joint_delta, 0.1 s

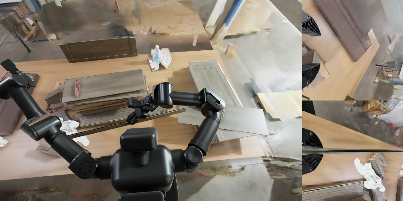R joints 86 -140 -107 -126 -82 59 23, 303 80 342, -11 66 -74, 99 17 0, 12. L joints -103 50 -31 -34 56 73 33, 583 729 485, 54 54 -64, 71 -70 0, 55. Camera -175 -42 1289, 55 -3 -83, -8 -100 -2

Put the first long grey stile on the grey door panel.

R508521501516502490508488 L500500500500500500500501
